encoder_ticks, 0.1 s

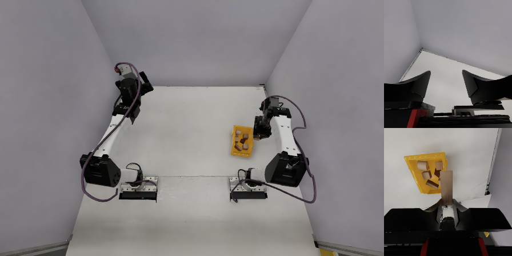R joints -11 76 66 -66 2 6, 226 -353 165, 22 -8 -97, -22 -97 3, 30. L joints -9 76 69 -3 -18 -14, 439 287 341, 96 19 -19, 23 -94 24, 92. Camera -170 12 967, 49 0 -87, 0 -100 0
1919,2916,2800,1300,2076,2118,30,1948,2912,2836,2009,1839,1890,92

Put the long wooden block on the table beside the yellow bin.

1832,2954,2752,1432,2047,2035,19,1948,2912,2836,2009,1839,1890,92
